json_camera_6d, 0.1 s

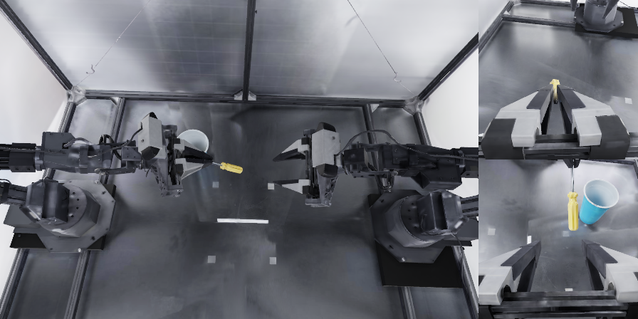R 83 24 613, -83 12 54, 4 -96 27, 43. L -71 2 639, 90 2 43, 18 90 -41, 4. Camera 839, 2 -42 -91
{"right": {"position": [0.083, 0.024, 0.613], "rotation": [-0.553, -0.246, -0.796, 0.040, -0.962, 0.269], "gripper": 0.043}, "left": {"position": [-0.071, 0.002, 0.639], "rotation": [0.395, -0.443, -0.805, 0.179, 0.896, -0.406], "gripper": 0.004}}

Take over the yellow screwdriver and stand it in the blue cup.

{"right": {"position": [0.099, 0.025, 0.612], "rotation": [-0.575, -0.242, -0.782, 0.038, -0.962, 0.270], "gripper": 0.044}, "left": {"position": [-0.084, -0.018, 0.639], "rotation": [0.463, -0.467, -0.754, 0.248, 0.884, -0.395], "gripper": 0.000}}
